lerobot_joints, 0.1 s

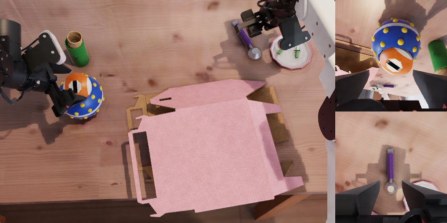R joints 8 139 129 -60 -3 167, 544 -209 96, 32 12 -94, 37 -93 0, 39. L joints 0 102 77 -47 33 57, 387 212 125, 23 -54 -81, 88 46 -5, 78. Camera -2 29 885, 39 -2 -92, -4 -100 0
{"right_j1.pos": 8.0, "right_j2.pos": 139.2, "right_j3.pos": 128.6, "right_j4.pos": -60.1, "right_j5.pos": -2.9, "right_j6.pos": 166.9, "right_grip.pos": 44, "left_j1.pos": -0.4, "left_j2.pos": 102.0, "left_j3.pos": 76.7, "left_j4.pos": -47.4, "left_j5.pos": 32.5, "left_j6.pos": 57.4, "left_grip.pos": 88}

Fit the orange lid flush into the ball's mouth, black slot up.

{"right_j1.pos": 8.0, "right_j2.pos": 139.2, "right_j3.pos": 128.6, "right_j4.pos": -60.1, "right_j5.pos": -2.9, "right_j6.pos": 166.9, "right_grip.pos": 45, "left_j1.pos": -2.3, "left_j2.pos": 97.9, "left_j3.pos": 72.1, "left_j4.pos": -40.4, "left_j5.pos": 27.1, "left_j6.pos": 44.5, "left_grip.pos": 89}
